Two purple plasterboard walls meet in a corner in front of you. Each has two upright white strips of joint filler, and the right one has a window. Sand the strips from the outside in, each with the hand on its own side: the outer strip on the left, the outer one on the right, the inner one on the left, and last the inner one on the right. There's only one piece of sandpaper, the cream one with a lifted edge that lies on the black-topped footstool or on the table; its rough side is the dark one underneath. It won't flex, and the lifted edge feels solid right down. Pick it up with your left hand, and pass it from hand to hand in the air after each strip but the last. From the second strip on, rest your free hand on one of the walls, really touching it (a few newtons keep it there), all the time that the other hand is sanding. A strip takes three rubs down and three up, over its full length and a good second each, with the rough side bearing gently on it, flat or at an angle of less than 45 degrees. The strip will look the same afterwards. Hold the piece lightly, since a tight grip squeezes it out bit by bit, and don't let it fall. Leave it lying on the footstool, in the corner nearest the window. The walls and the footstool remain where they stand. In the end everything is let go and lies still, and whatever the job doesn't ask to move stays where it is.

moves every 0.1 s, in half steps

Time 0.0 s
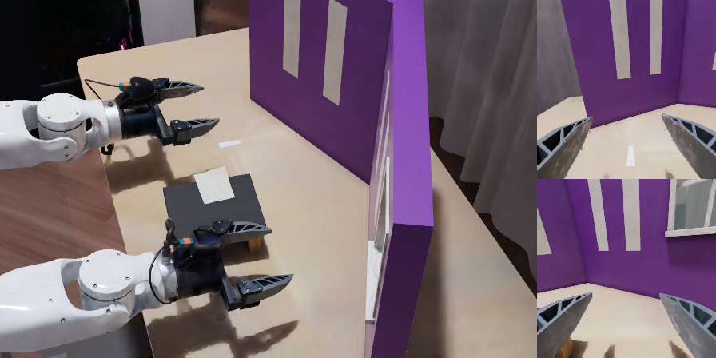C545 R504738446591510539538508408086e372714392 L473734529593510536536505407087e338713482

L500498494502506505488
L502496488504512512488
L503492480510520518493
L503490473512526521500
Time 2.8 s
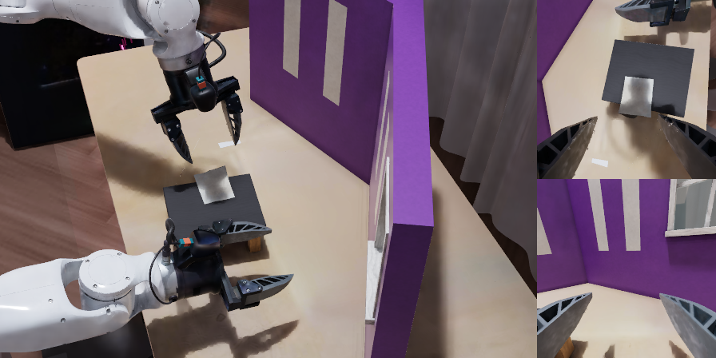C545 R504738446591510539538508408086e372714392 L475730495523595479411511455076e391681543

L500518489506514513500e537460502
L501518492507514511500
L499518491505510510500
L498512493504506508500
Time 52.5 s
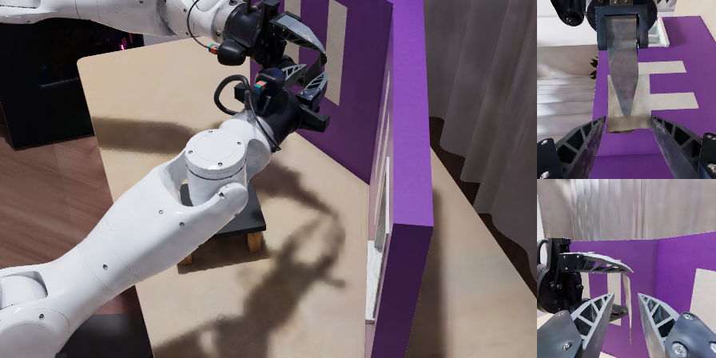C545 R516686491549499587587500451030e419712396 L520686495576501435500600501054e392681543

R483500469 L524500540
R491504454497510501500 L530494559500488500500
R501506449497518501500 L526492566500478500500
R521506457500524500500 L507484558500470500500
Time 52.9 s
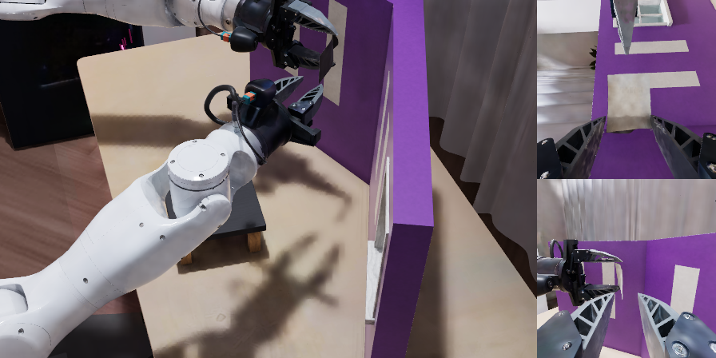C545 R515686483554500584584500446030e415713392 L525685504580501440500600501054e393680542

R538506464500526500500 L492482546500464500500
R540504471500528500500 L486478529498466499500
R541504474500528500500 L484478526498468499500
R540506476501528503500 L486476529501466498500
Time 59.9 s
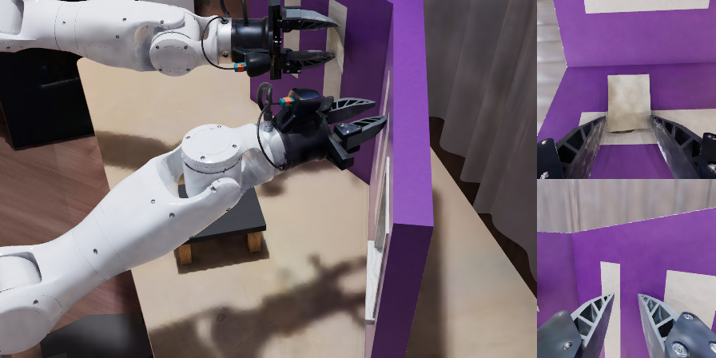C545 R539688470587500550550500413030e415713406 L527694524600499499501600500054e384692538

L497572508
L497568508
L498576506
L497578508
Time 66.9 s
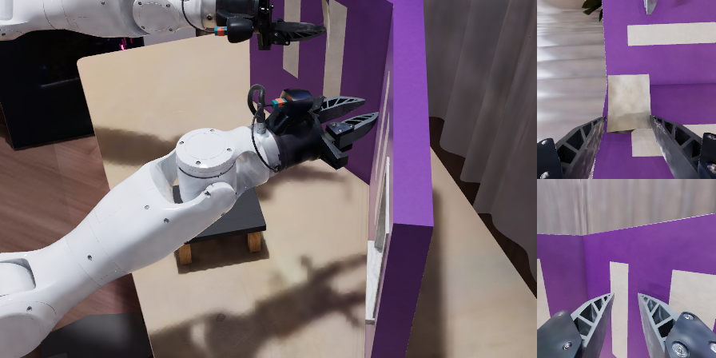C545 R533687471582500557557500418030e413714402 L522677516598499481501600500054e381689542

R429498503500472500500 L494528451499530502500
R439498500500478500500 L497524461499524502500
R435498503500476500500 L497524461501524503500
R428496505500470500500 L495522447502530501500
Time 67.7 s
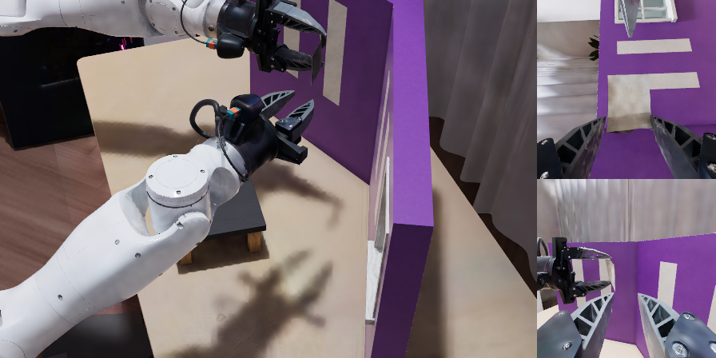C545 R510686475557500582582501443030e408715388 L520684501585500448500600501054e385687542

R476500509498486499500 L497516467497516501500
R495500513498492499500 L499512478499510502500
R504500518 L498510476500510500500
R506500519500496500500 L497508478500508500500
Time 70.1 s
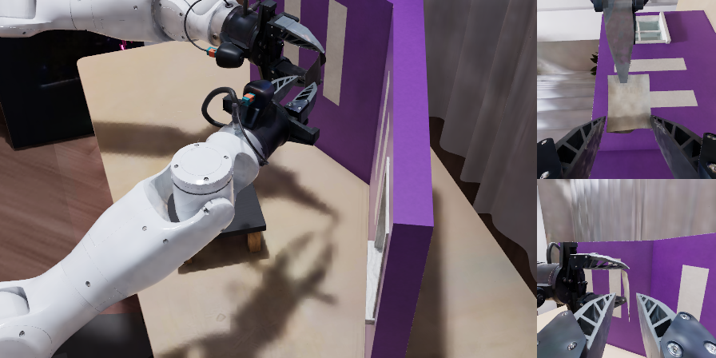C545 R513686485549500587587500451026e416713392 L519686495579500438500600500054e389687540

R514502522500500500494
R513500517500500500495
R511500517
R511500512
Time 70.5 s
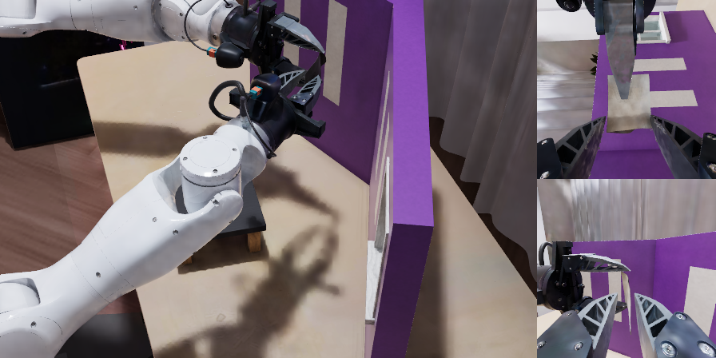C545 R515686488549500587587501451021e418712394 L519686495579500438500600500054e389687540

R507500509
R508500507500500500495
R509502510500500500495
R509500512
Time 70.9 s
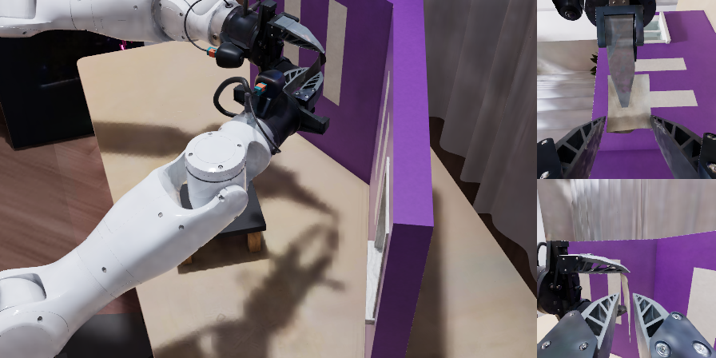C545 R516686490549500587587501451017e420712395 L520686495579500438500600500054e389687540

R506500508500502500492
R504500501500502500495
R503502499500500500494
R503502499498500499495
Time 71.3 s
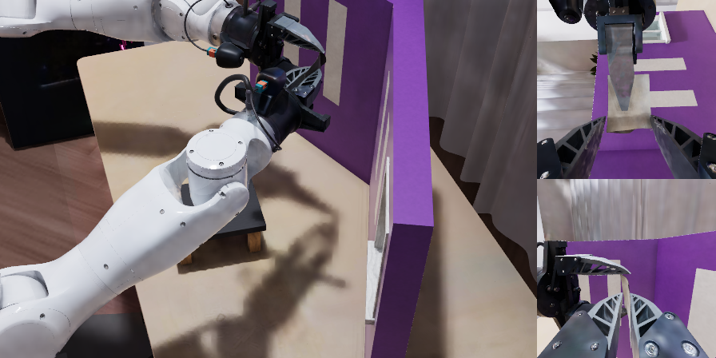C545 R517686491549500587587501451007e420711396 L520686495579500438500600500054e389687540

R501502498498500499495
R501500498500500500495
R501500498500500500495
hold
R501500498500500500505
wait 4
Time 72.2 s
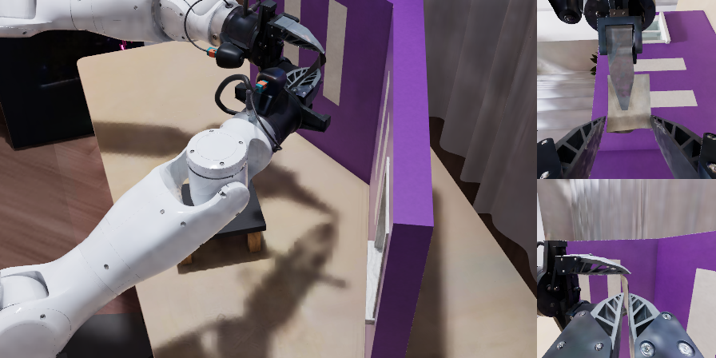C545 R517686491549500587587500451005e420711396 L520686495579500438500600500054e389687540

L500498500500500500517
L500498500500500500517
L501500503500500500511
hold
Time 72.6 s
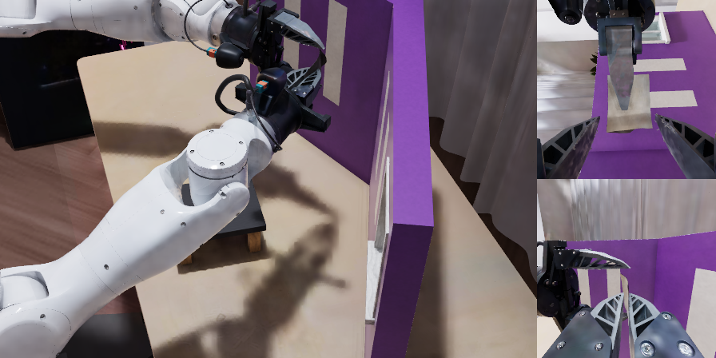C545 R517686491549500587587500451005e420711396 L519687495579500438500600500069e389687540

hold
hold
hold
R504498489500502500500 L500500519500496500500
R508498477500504500500 L499500538500492500500
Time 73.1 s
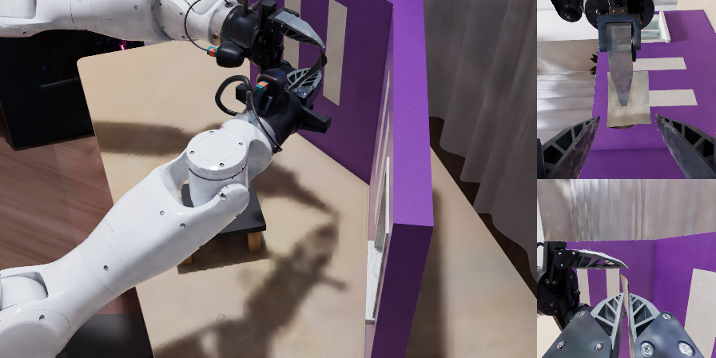C545 R517685490549500587587500451005e420711396 L520686497579500439500600500069e389687540

R525488466500512500500 L514502551500478500500
R537476462500518500500 L527504550500466500500
R544468460500518500500 L529506538500464500500
R542466466501516498500 L527504531500466500500
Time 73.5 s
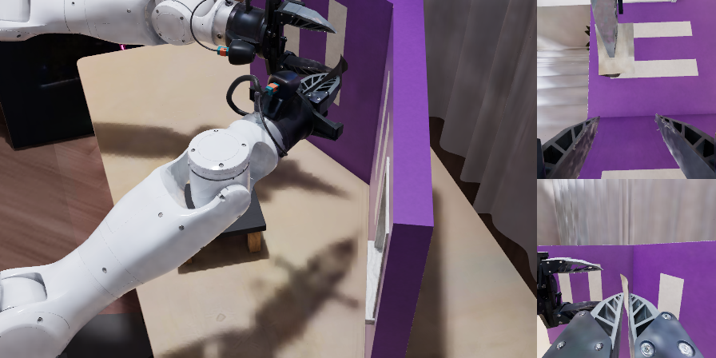C545 R523682483558500582582501442005e421711395 L524687506590500457500600500069e387688540

R529476478501510498500 L516502514500480500500
R524482485500508500500 L516502516500484500500
R526486486500510500500 L521502524500480500500
R526486486500512500500 L520504522499480502500
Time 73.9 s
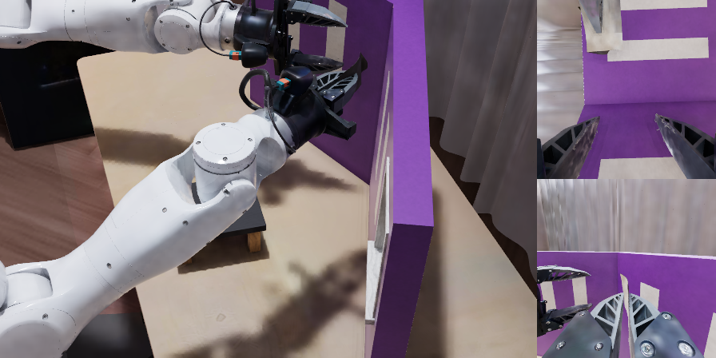C545 R530678478564500576576500436005e423710397 L529687511596500473500600500069e388690537

R521490488500508500500 L517504519499484502500
R513492494 L509502510500492500500
R511498498500504500500 L509502510500494500500
R513500498 L510502514500492500500
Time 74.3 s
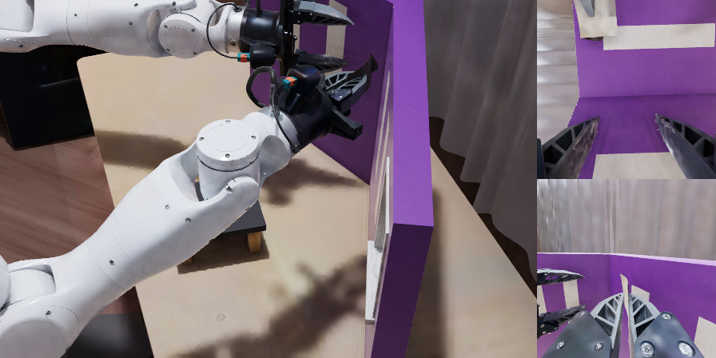C545 R533677476567500574574500433005e424710398 L531688513598500479500600500069e389691536

R515498501 L511500512500490500500
R515498501 L511500512500492500500
R513498498500502500500 L511500510500492500500
R511500500 L511500512500492500500
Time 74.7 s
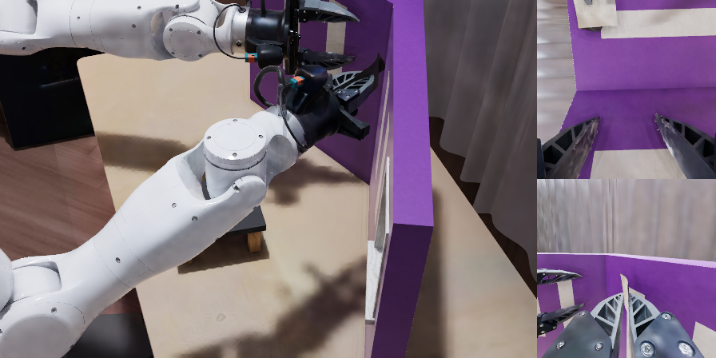C545 R535677476568500574574500432005e425709398 L534688515599500485500600500069e390691535

R506500500 L505500504
L501502504
hold
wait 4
R506498500 L504500506
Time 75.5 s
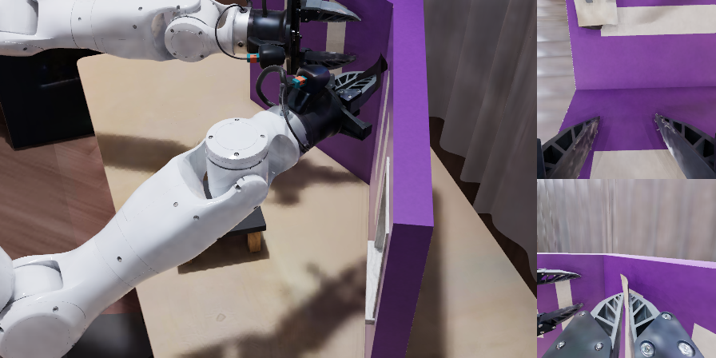C545 R536677476568500573573500432005e426709399 L534688516599500486500600500069e391691534

R513498498 L509500510
R511498500 L508498507
R504500499 L504496501
L502496505
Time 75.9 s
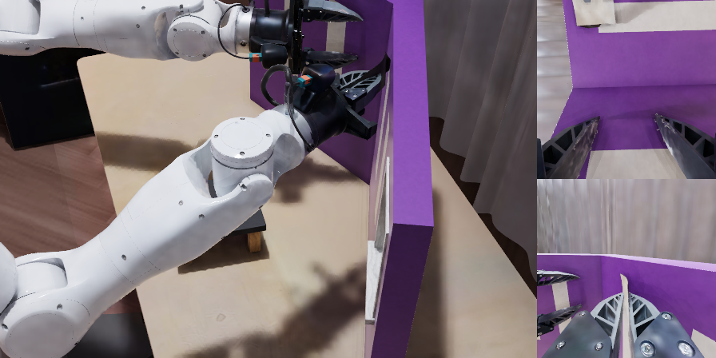C545 R537677476568500573573500432005e427708399 L535688516599501485499600500069e392691534

L502496505
L502496505
L501496504
L501496504
L501496504
L502496505
R501530498 L501496504
R503558499 L501496504
R503584499 L501496504
R501594498 L501496504
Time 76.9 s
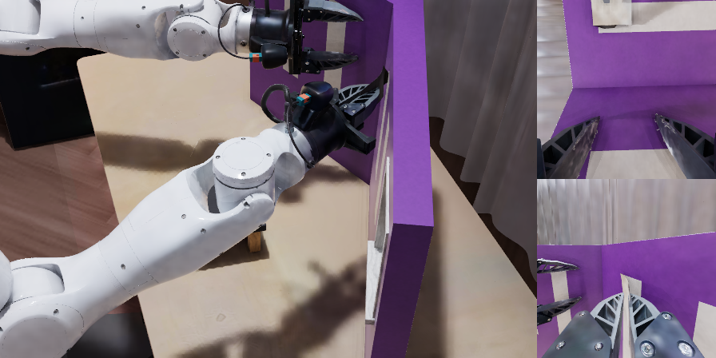C545 R537685477567497574574499433005e424709398 L535688516599501485499600500069e392691534

R501580496496504505500 L501496504
R501578498498502506500 L501496504
R501580498 L501496504
R501584498 L501496504
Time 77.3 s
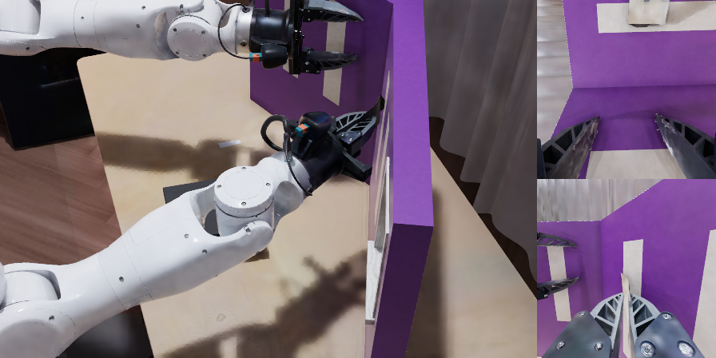C545 R537697477567497574574500432005e422711397 L535688516599501485499600500069e392691534

R501584496496502505500 L501496504
R501586498 L501496504
R501584496496502505500 L501496504
R501586496496502505500 L501496504
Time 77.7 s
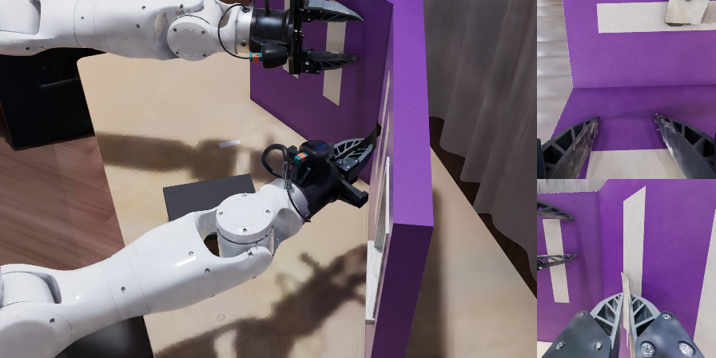C545 R537709477568498574574500432005e420711398 L535688516599501485499600500069e392691534

R501586496 L501496504
R499578496496502505500 L501496504
R501576496498502506500 L501496504
R501578496 L501496504
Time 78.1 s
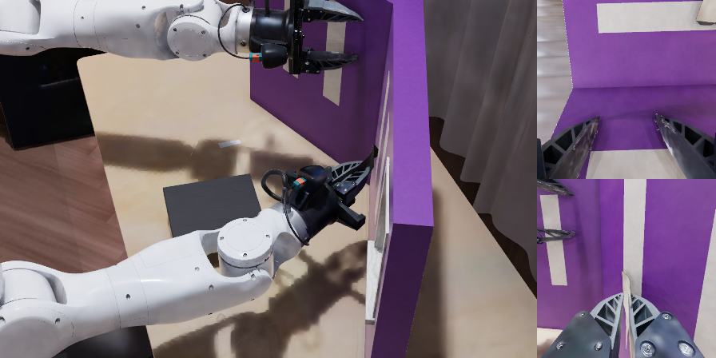C545 R537723477567497574574499433005e420711399 L535688516599501485499600500069e392691534

R501566496498502506500 L501496504
R502508494 L501496504
R503454499 L501496504
R503424499 L501496504
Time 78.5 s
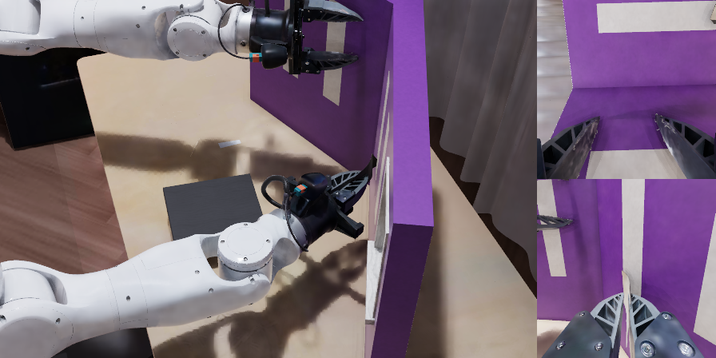C545 R537724477568501574574501432005e420711399 L535688516599501485499600500069e392691534

R505414498 L501496504
R503410497 L501496504
R504408495 L501496504
R504404495 L501496504
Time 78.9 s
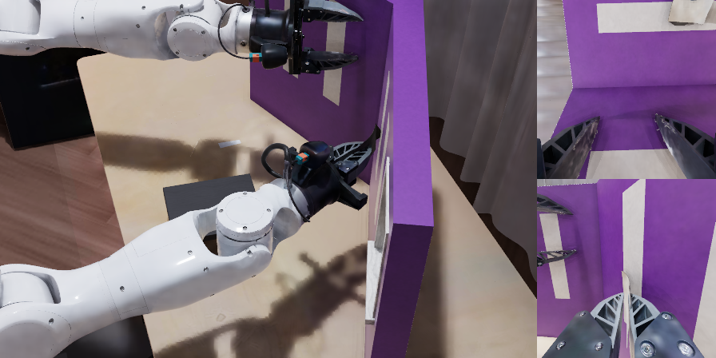C545 R537709477568502574574501432005e420711398 L535688516599501485499600500069e392691534

R504404495 L501496504
R505402498 L501496504
R505404498 L501496504
R504404495 L501496504
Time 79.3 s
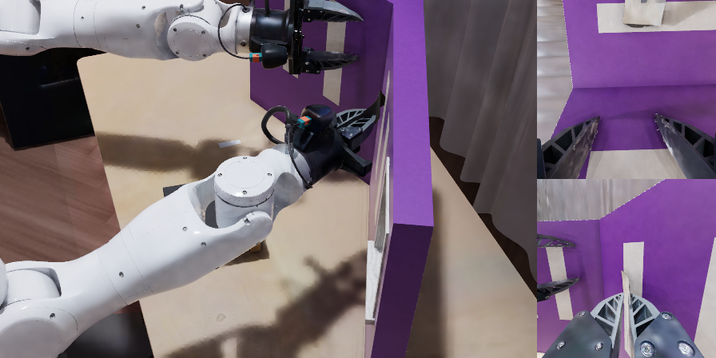C545 R537695477568502574574501432005e422710398 L535688516599501485499600500069e392691534

R504406495 L501496504
R504412495 L501496504
R504416495 L501496504
R504476495 L501496504
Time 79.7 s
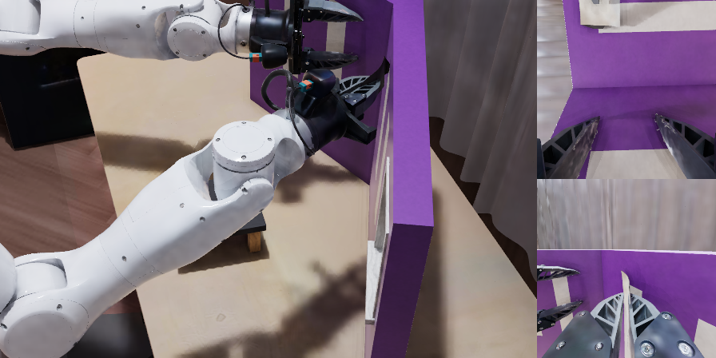C545 R537678477568500574574501432005e426708399 L535688516599501485499600500069e392691534

R504534495 L501496504
R501550496 L501496504
R501570496496502505500 L501496504
R501576496 L501496504
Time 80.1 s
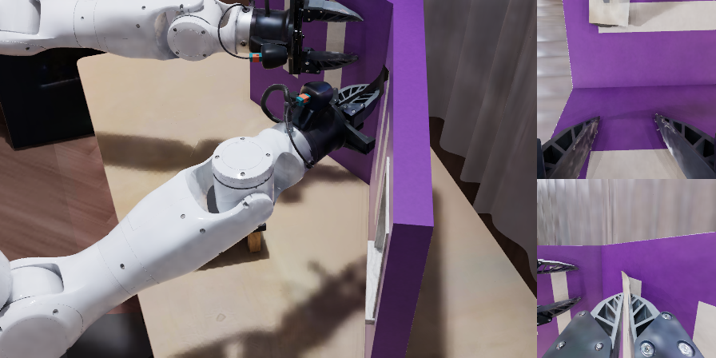C545 R537685477568497574574500432005e424709398 L535688516599501485499600500069e392691534

R501578498496502505500 L501496504
R503580497496502505500 L501496504
R503580499 L501496504
R501586498496502505500 L501496504
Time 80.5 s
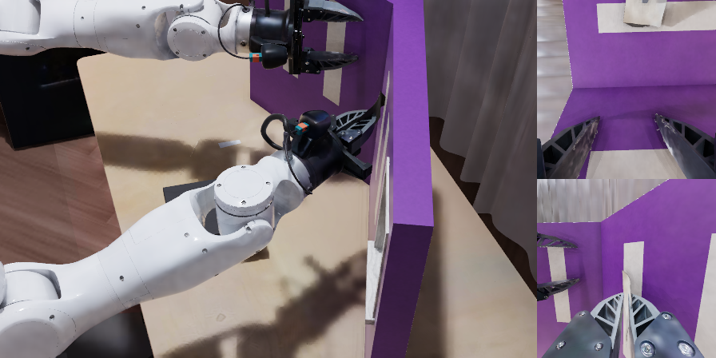C545 R537695477567497574574499433005e422711398 L535688516599501485499600500069e392691534

R501588496496502505500 L501496504
R501586496 L501498504
R501584496496502505500 L501498504
R500588494495502507500 L501496504
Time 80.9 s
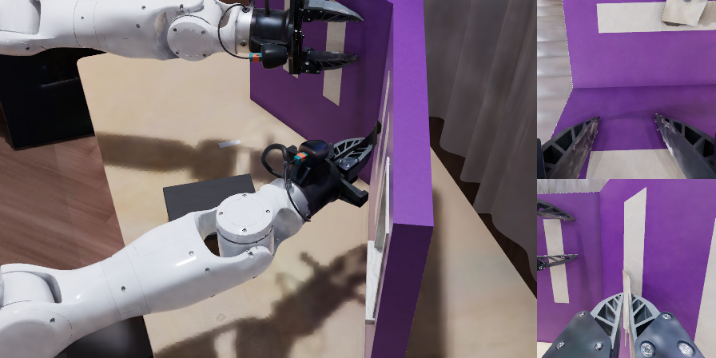C545 R537710477567497574574499433005e420711398 L535688516599501485499600500069e392691534

R501586496 L501496504
R501578496498502506500 L501496504
R501576496 L501496504
R501580496 L501496504
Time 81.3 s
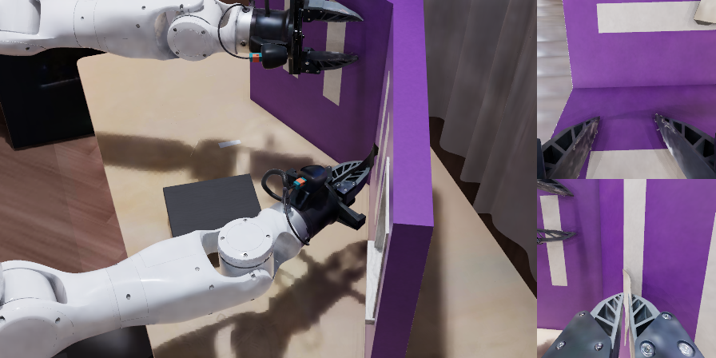C545 R537723477567497574574500433005e420711399 L535688516599501485499600500069e392691534

R499566496496502505500 L501496504
R502510494496504505500 L501498504
R503454497 L501496504
R503426499 L501496504
